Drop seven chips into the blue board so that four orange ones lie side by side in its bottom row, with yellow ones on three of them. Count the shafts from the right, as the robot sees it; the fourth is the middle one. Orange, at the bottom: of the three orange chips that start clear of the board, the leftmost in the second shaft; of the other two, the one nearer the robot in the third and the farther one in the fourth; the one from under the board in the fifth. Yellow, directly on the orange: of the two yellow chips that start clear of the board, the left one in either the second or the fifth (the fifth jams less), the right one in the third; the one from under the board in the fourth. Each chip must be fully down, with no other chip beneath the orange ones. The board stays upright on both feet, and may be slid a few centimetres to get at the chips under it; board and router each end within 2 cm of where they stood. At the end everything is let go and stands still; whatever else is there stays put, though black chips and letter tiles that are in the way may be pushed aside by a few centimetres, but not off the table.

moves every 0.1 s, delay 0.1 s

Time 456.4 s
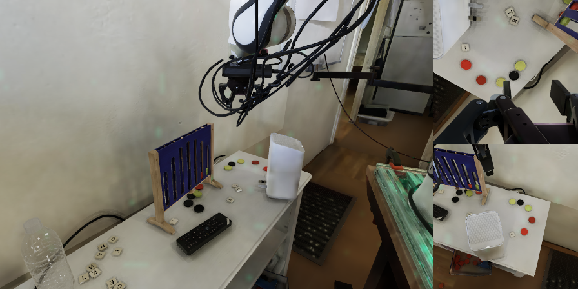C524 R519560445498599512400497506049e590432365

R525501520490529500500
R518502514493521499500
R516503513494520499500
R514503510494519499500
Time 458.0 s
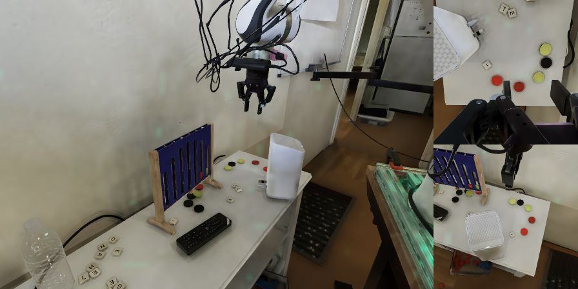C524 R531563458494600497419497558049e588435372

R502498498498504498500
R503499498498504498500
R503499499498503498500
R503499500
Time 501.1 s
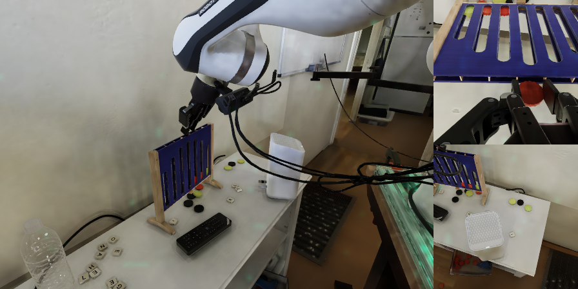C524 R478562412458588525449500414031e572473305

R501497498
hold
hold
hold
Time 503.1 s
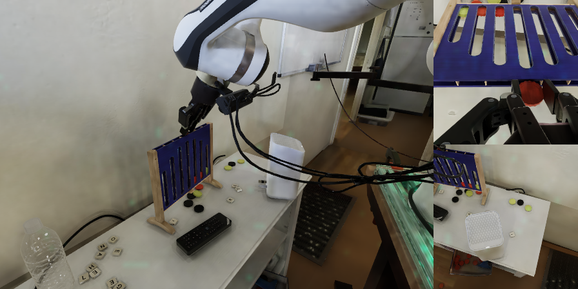C524 R477563412457587523450498413031e571472306

R502506500
R502506500
R502506500
R502505500
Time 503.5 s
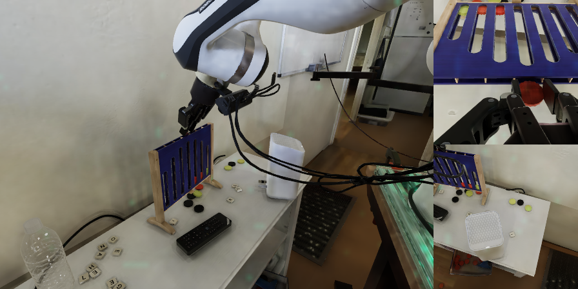C524 R477563412457587524450499413031e571472306

R502505500
R502505500
R502505500
R503503499
R504500499
R505497498
R506493498
R505492498
R505490498
R505492498
R505493498
R505493498
R505493498
R505493498
R505493498
R504493498
R503494497
R502496496
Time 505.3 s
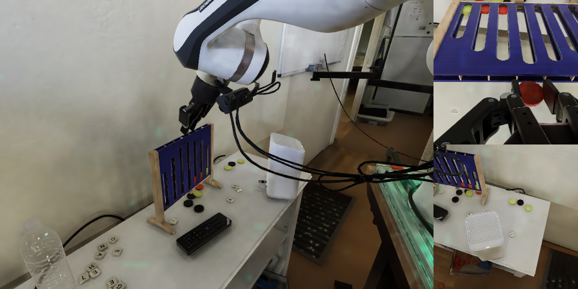C524 R478562412458588524450500413031e572472306

R502499496
R501500497
R500500498
hold
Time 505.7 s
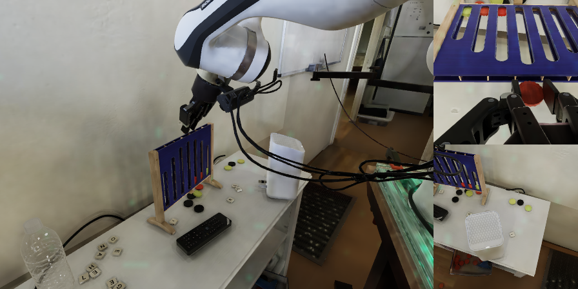C524 R478562411458588524450500414031e572472305

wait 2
R499502500
R498505500
R498507500
R498510501
R498511501
R497511502
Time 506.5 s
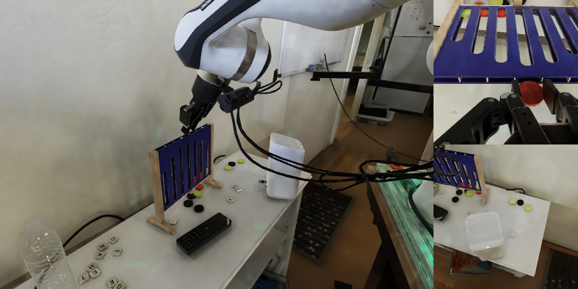C524 R478563411459588524450500414031e572472305

R497509503
R496507504
R496506504
R496506504
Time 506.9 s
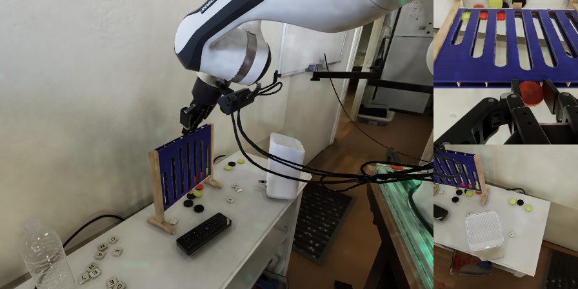C524 R478563411459588523450499414031e572472305

R496506504
R496506503
R496506503
R497506502
R498506501
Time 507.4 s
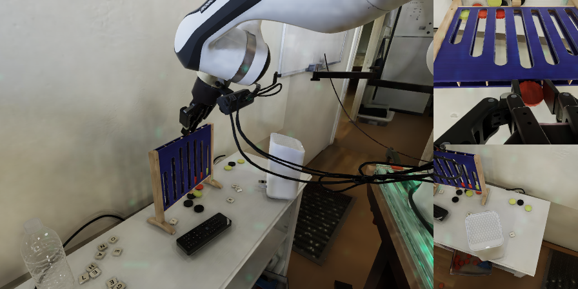C524 R478565411458588523449498414031e572472306

R497501502
R497496502
R498496501
R499497501
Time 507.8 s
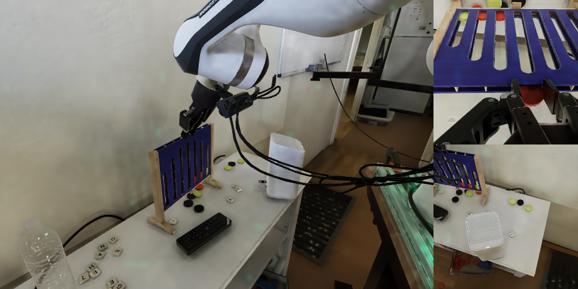C524 R478566411458588523450498414031e571473306

R499497501
R500498501
R500498501
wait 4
R501499500501501500518
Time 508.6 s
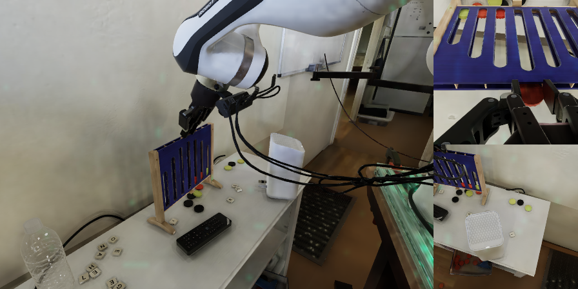C524 R477565412458588523450499414031e571473306

R501500500500501500518
R501500499500501500518
R500500499500501500511
hold
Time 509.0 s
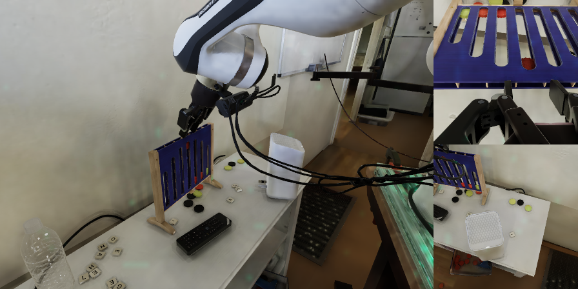C524 R477565412458588524450499414049e571473306

hold
hold
hold
hold
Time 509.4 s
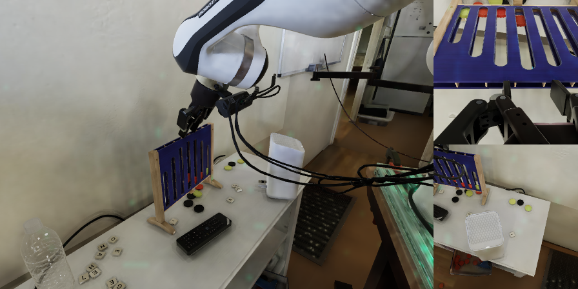C524 R477565412458588524449499414049e571473306

hold
hold
hold
R507499501499505499500
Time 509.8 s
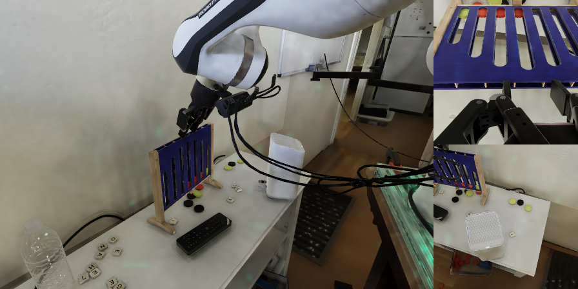C524 R477565412458588524449499414049e571473306

R512498501499511498500
R523496503498518496500
R533496505497523494500
R539497508497525494500
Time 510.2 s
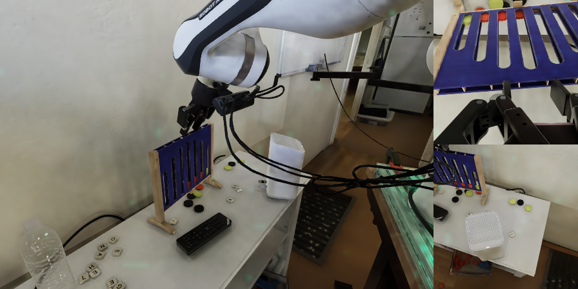C524 R482563413464589529434498425049e572474304

R542499510496526494500
R543502513495527494500
R543504515494527494500
R541506518493528494500
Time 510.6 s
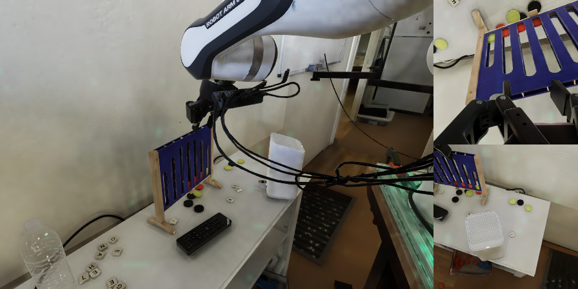C524 R491563417474591533418497443049e573475302

R540507519493528494500
R538509522493528495500
R537510524492527495500
R535512526492527495500
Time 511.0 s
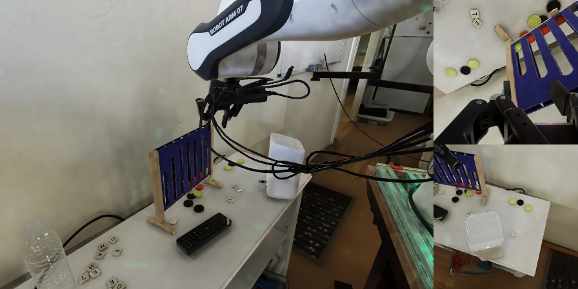C524 R502565424488594532404497473049e571478304

R533512526491527496500
R530513526491527497500
R527513526490527497500
R526514526489527498500
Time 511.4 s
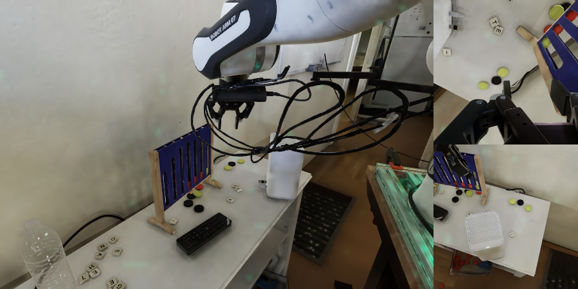C524 R510567431496596528400497497049e566479309

R524515526489527498500
R523516526489527499500
R522518525489527500500
R520521524488526501500
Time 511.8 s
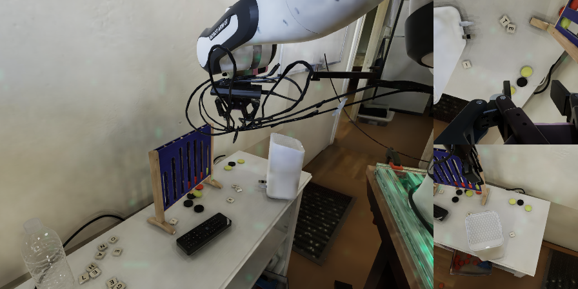C524 R517571440502598520404496526049e560480318

R519522524488526501500
R517523523487526503500
R514522523487526505500
R512523523487525507500
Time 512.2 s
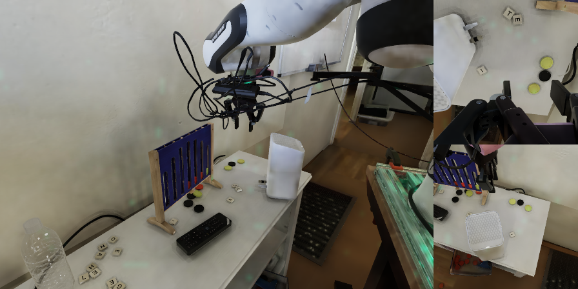C524 R525576448504599510414498551049e555480330

R510523523487525509500
R508523522486525510500
R507523521486525512500
R505523521486524513500
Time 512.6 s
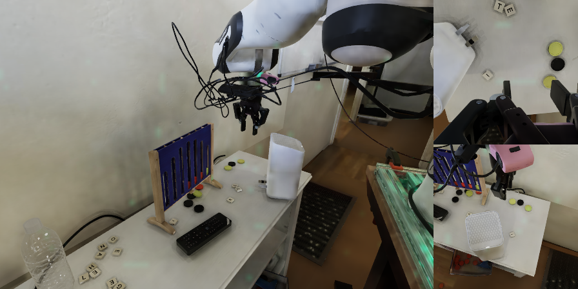C524 R530583457498600501431498572049e551482343

R503522521487524515500
R501522520487524516500
R500521519488523518500
R498521519488522520500
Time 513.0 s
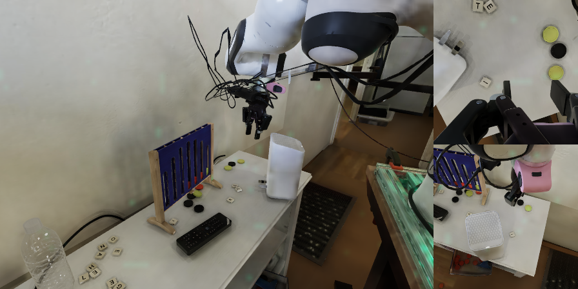C524 R535591465486599495451497587049e550483357

R497520518488522521500
R495520518489521523500
R493519519490520524500
R491519519491518526500
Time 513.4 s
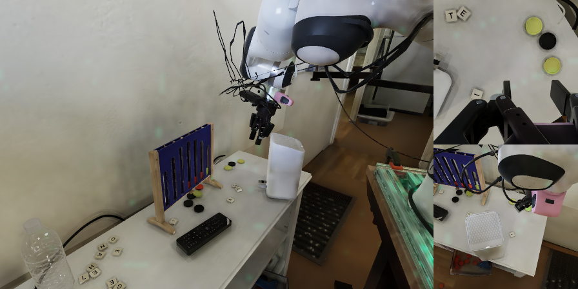C524 R538600473467594493472497596049e551485370

R490518519492517527500
R489518518494514529500
R489518519496513530500
R488510513497508523500
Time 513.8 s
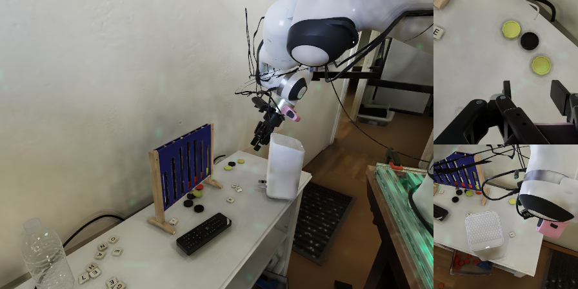C524 R538610479443582496493499600049e554487384

R488509512498506521500
R485507511499504520500
R484509510500504520500
R488507508500502515500
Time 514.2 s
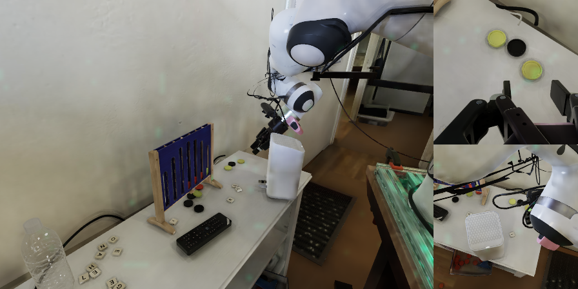C524 R537613482431572499499500600049e557489392

R491507507501502515500
R490505507501501516500
R490505506501501516500
R491505506501501516500
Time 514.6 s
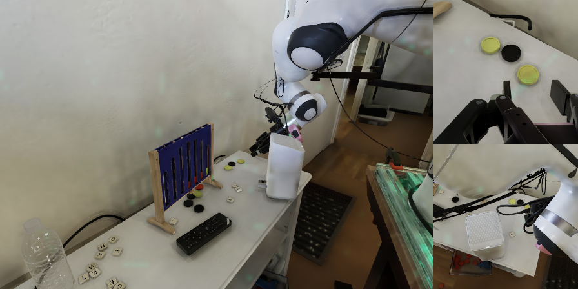C524 R536617483422562502502500600049e560493398

R492503506501501513500
R491502506501500513500
R490502506501500513500
R490500505502500511500
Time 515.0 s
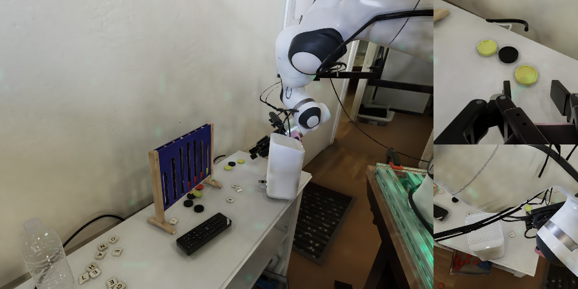C524 R535619484417556503504501600049e562495402

R492499504502499509500
R492496503501499507500
R492494503501499505500
R492494503501499505500
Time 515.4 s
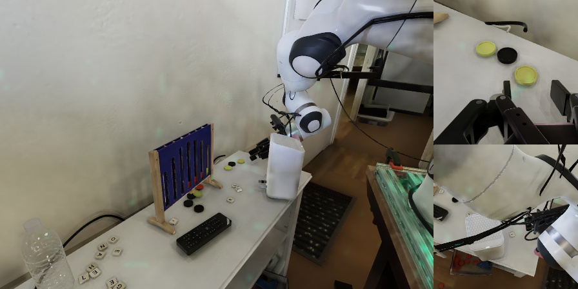C524 R535620484415553503504501600049e564497405

R493494503501499505500
R495495503501500504500
R497496502
R499497501
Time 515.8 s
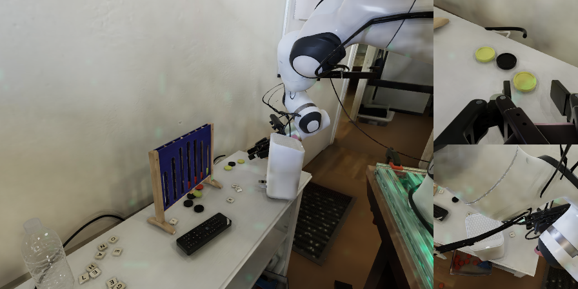C524 R534619485413550503503500600049e564498406

R499497500
R499497499
R499497499
R499498499
R499498499
R500498499
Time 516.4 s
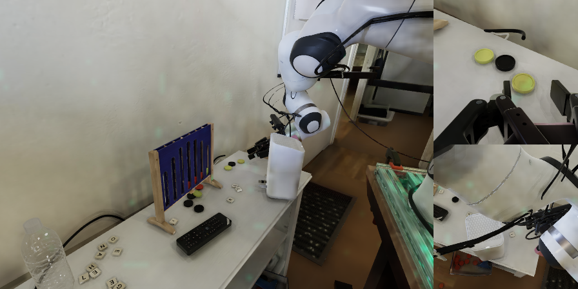C524 R533619485413549503503500600049e565498406

hold
hold
R502500499
R502500499
hold
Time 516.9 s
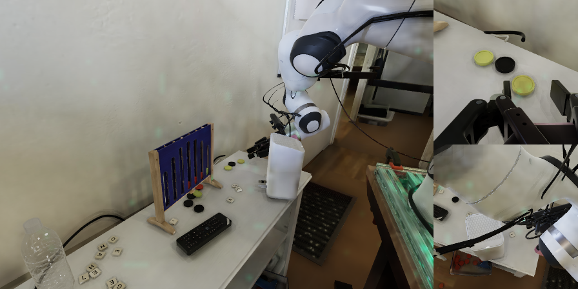C524 R533618485413549503504500600049e565497406

hold
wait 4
R493508499
R488513500
R484516501
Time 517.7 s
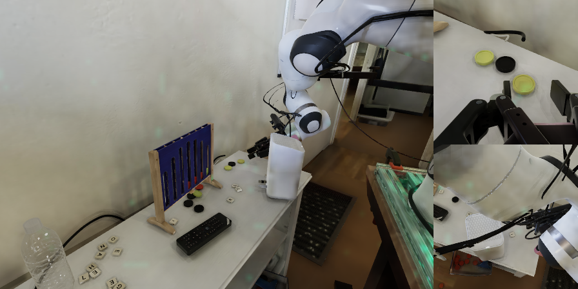C524 R533619484413549503504501600049e565497406

R483516503
R488514505
R491514505
R493515506
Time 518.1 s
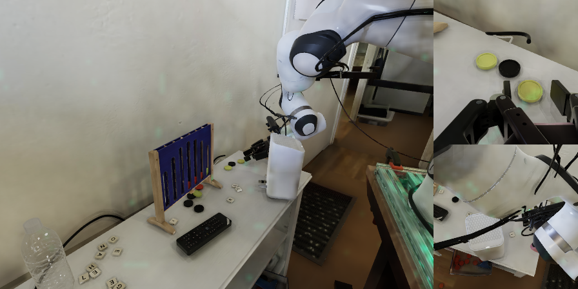C524 R528621484413549503504500600049e564498406

R493517506
R493518505
R493518505
R494518505
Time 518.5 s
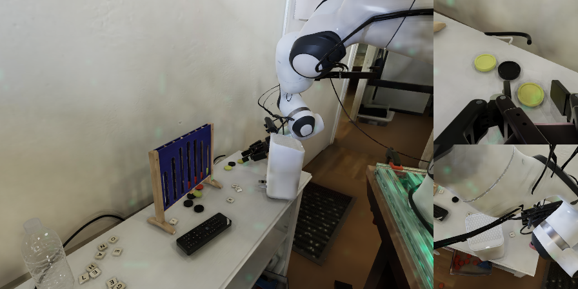C524 R526622484413549504504500600049e564499405

R495517505
R497515505
R498513505
R499512505
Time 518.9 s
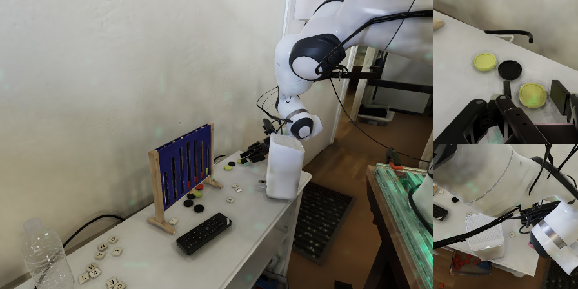C524 R525623484413549503504500600049e564500405

R499511505
R500510505
R500507504
R501504503
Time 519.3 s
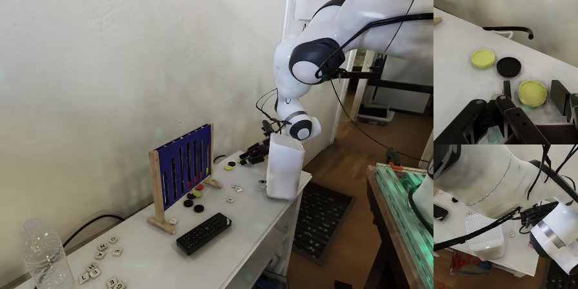C524 R525626485413549504504499600049e564502405

R502503502
R502503500
R503503499
R503503498
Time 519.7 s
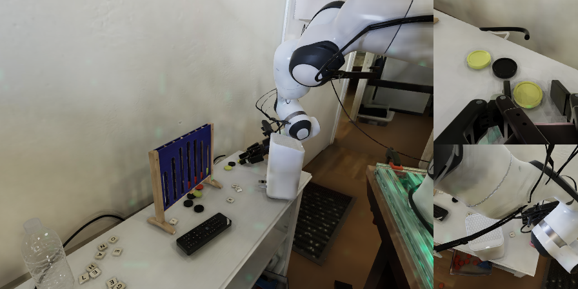C524 R524625486413549504504500600049e564503406

R503503498
R503503498
R503503498
R503503498
R503503498
R503503498500499499460
R503503498500499499460
R502504497500499499460
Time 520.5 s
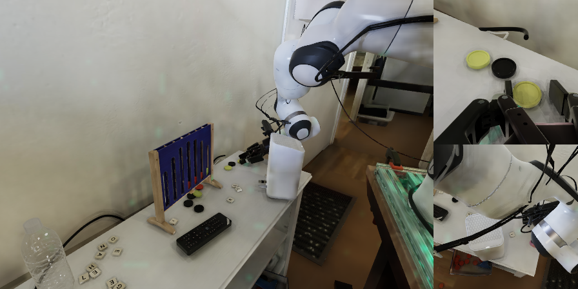C524 R525625486413549504504499600036e564503406

R501504495499499500464
R500504494499499500469
R500504494499499500469
R500504494499499500469
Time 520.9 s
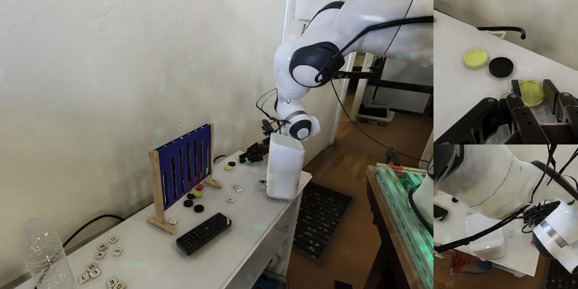C524 R525625487413549504504499600031e564503405

R500504494
R500504494
R500504494
R500504494
R500504494
R500504494
R500504494
R500504494
R497499492499499497490
R494494491499499494490
R490485486499498485490
R487475481499497478490
R485466475499496472490
R484457470499496472490
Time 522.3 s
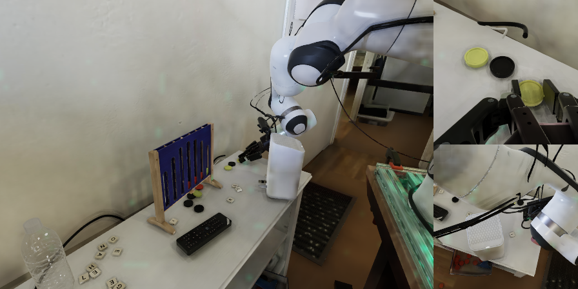C524 R523624485423564501501500600031e559499398

R488451469500495473490
R494449469501494475490
R499451469501492477490
R502454468501490478490
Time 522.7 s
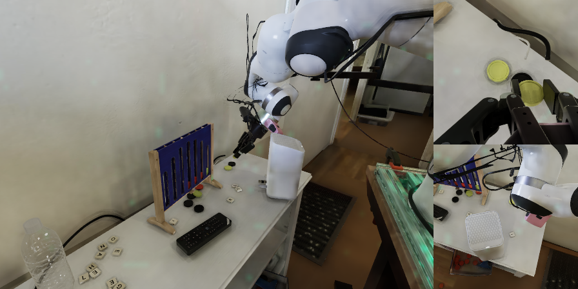C524 R519614478446584497493499600031e553491382

R503457468502487480490
R503459467502485481490
R502460466503483483490
R502460466503481485490
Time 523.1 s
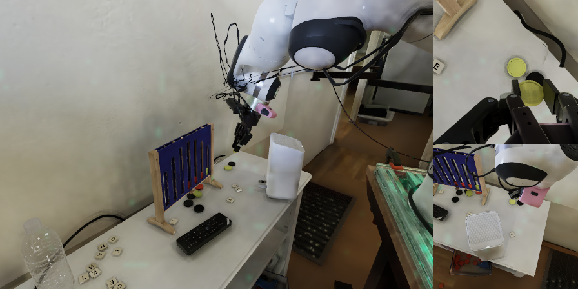C524 R518604472467594494477498597031e550487370

R502461464503479487490
R503461463502478489490
R504462462501476491490
R504462461501474493490
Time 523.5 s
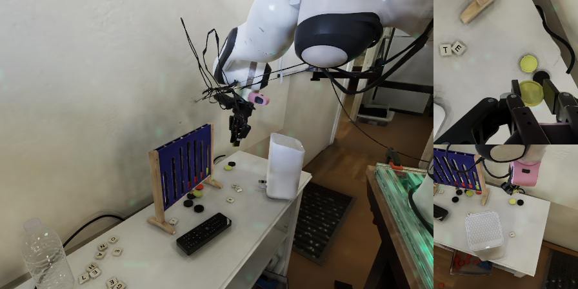C524 R517596465485599496456497590031e549484360

R505463460500473495490
R505464459499472496490
R505465458499471497490
R505465458498471497490
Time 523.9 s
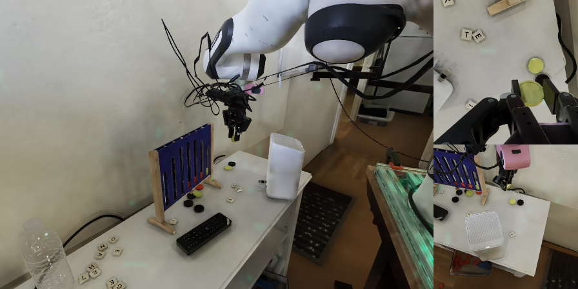C524 R515587458494600499434497575031e550481350

R505466457498471498490
R506467457498471499490
R506469457497470499490
R506470457497470499490
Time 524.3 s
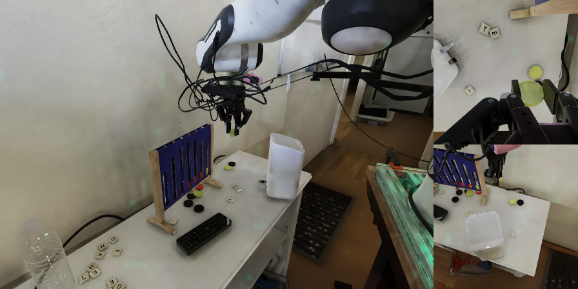C524 R513579450500600503416498554031e553477341

R505472458497470500490
R505473459498470500490
R504474460498470501490
R504475461498470501490
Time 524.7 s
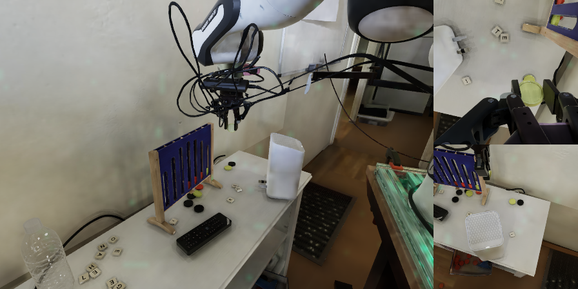C524 R511571442501600506404500527031e557473332

R503477461499470501490
R502478462499470501490
R501481463499470501490
R500482463499470501490
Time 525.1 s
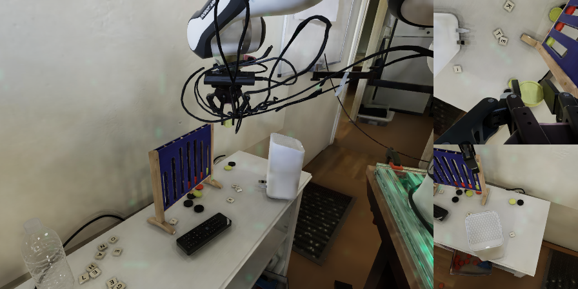C524 R507564433500599512400500499031e562469323

R498485465500470501490
R496487467500470501490
R493490469501470502490
R491493472502470502490
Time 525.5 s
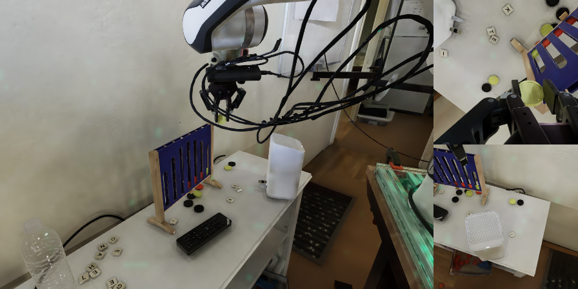C524 R501559426496598517404501471031e567466316

R489496476502470503490
R487500478502471504490
R484505482503471505490
R482510484503472507490
